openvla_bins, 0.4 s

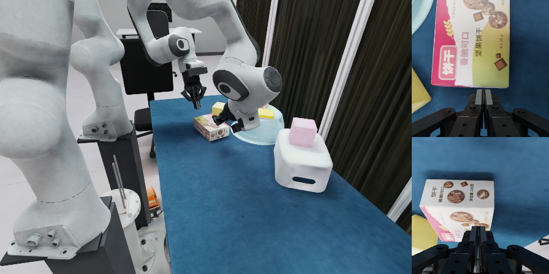R 53 -60 853, -37 27 89, -86 27 -44, 1. L -41 -147 1014, 20 95 23, -85 29 -44, 1. Camera 501, 1 -85 -52

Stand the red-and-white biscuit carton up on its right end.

129 128 131 128 128 127 1 129 127 131 129 128 128 0
